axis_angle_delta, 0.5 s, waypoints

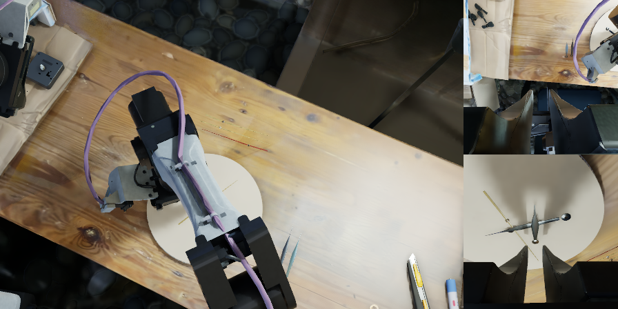R 320 51 36, -1 -1 -100, 81 59 -2, 16. L 271 280 326, 48 2 -88, 2 -100 -2, 17. Camera 20 -113 1111, 33 12 -94, 35 -94 0

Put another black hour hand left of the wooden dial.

right position: -0.2 0.2 -1.0; rotation: -0.07 0.05 1.00 0.5; gripper: 1.6
left gripper: 1.6
